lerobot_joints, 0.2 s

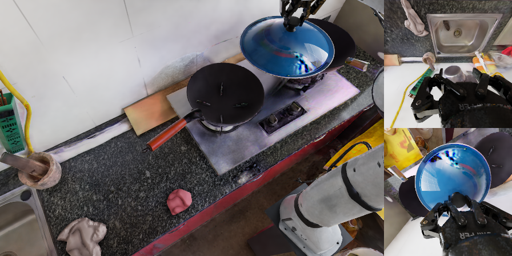R joints -3 -4 -22 -106 -2 102 -2, 485 -687 409, 0 0 -100, 43 90 0, 47. L joints 0 -63 11 -159 7 125 3, 349 511 412, 48 0 -88, 0 100 0, 88. Camera 51 -23 971, 42 -26 -87, -53 -85 0
{"right_j1.pos": -3.0, "right_j2.pos": -4.4, "right_j3.pos": -22.2, "right_j4.pos": -105.8, "right_j5.pos": -1.8, "right_j6.pos": 101.8, "right_j7.pos": -1.8, "right_grip.pos": 53, "left_j1.pos": 0.3, "left_j2.pos": -63.3, "left_j3.pos": 10.9, "left_j4.pos": -159.5, "left_j5.pos": 6.8, "left_j6.pos": 125.5, "left_j7.pos": 2.8, "left_grip.pos": 100}

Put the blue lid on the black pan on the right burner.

{"right_j1.pos": -5.0, "right_j2.pos": -0.6, "right_j3.pos": -24.4, "right_j4.pos": -101.7, "right_j5.pos": -0.5, "right_j6.pos": 101.2, "right_j7.pos": -6.2, "right_grip.pos": 7, "left_j1.pos": 0.3, "left_j2.pos": -63.3, "left_j3.pos": 10.9, "left_j4.pos": -159.5, "left_j5.pos": 6.8, "left_j6.pos": 125.5, "left_j7.pos": 2.8, "left_grip.pos": 100}
